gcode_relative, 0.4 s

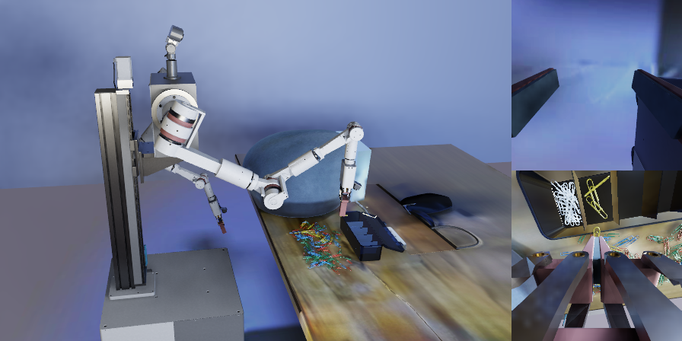R 637 -362 98, -7 0 -100, -22 -98 1, 0. L 284 432 -336, 30 0 -95, 1 -100 0, 78. Base. Camera 25 -1959 873, 17 92 -34, 98 -18 0

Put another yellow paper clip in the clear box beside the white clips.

T1 G91 G1 X21.6 Y-6.1 Z-6.6 A0.0 B-1.9 C4.9 S0.0
